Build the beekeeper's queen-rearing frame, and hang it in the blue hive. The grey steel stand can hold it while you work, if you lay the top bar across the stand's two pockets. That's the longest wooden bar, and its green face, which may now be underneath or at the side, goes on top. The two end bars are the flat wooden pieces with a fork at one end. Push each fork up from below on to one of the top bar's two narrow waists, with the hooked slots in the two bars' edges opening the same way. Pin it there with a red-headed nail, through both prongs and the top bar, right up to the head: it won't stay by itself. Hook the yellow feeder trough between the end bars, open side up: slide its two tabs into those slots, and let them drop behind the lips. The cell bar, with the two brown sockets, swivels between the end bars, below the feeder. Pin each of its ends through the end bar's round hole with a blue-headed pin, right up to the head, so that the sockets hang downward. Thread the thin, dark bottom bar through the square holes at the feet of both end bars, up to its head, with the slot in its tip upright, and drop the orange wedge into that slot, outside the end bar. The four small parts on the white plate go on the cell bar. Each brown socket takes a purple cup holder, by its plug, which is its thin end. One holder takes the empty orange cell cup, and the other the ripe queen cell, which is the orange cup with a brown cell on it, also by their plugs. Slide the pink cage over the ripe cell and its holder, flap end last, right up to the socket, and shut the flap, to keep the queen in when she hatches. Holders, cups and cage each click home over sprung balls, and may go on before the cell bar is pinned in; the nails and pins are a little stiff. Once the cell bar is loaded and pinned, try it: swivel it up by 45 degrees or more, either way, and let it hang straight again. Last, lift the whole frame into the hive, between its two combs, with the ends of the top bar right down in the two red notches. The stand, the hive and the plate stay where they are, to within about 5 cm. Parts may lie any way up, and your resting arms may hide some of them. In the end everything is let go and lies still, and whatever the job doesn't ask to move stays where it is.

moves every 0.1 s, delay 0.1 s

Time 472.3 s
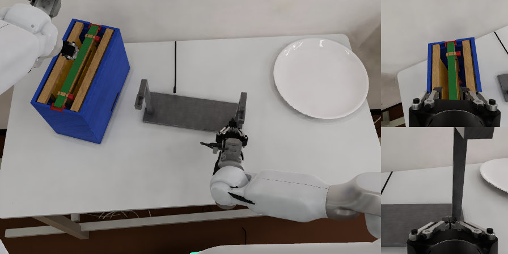C566 R532761374511550586599502486000e595676284 L418699391496589545594518472036e424576285

R523502498
R521503498
R520503498
R519503498e508502492
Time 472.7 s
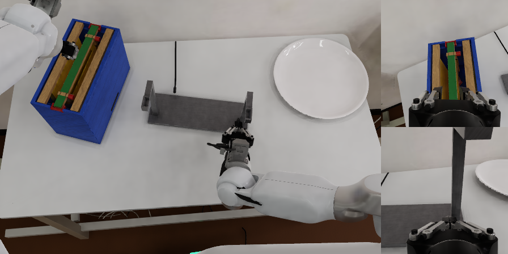C566 R536761374511550586599502486000e598675283 L418699391496589545594518472036e424576285

R519503498e508502491
R519504497
R519504498
R516503499
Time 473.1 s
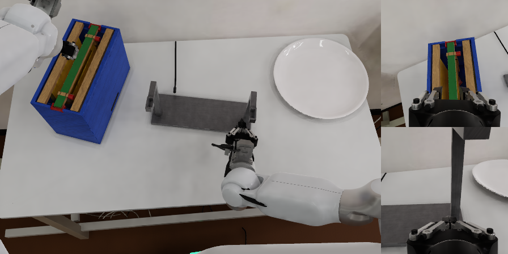C566 R539761373511550586599502486000e601675281 L418699391496589545594518472036e424576285

R514503499
R512503499
R511503499
R511503499
R511503499
R511503499
R511503499
R504502500
R496501501500501499500
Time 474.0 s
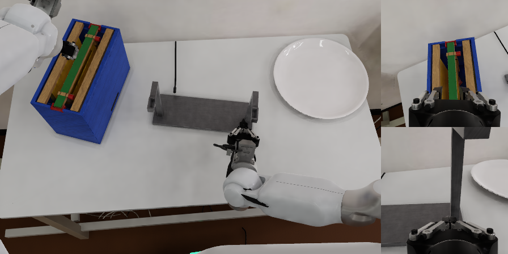C566 R540761373511550586599502486000e601675281 L418699391496589545594518472036e424576285

R491495492
R487488484500499501500
R485482474
R487477469
